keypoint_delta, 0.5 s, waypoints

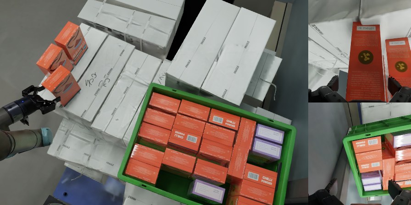R 365 841 -50, 23 88 41, -87 -1 50, 88. L -448 1143 484, 58 47 67, -77 3 64, 88. Camera 1271, 0 93 36, 100 0 0

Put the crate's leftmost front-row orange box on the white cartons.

R500500500504500498496500502 L559438433555532433451546491
